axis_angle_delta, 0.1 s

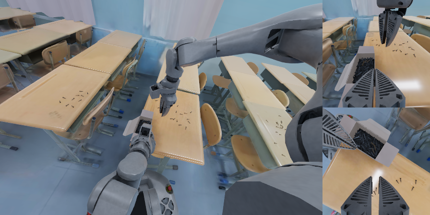R 473 -202 88, 0 0 -100, 99 12 0, 21. L 380 -104 56, 73 -34 -60, -43 -90 0, 2. Base. Head -18 48. Camera 54 8 613, 63 -29 -72, -25 -95 16

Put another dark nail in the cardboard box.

right position: 1.1 -4.3 -1.6; rotation: 0.00 -0.02 -1.00 8.7; gripper: 2.2
left position: 0.0 0.0 0.0; rotation: -0.86 0.11 -0.49 0.1; gripper: 0.0
base: 0.0 0.0 0.0
head: 0.0 -0.1
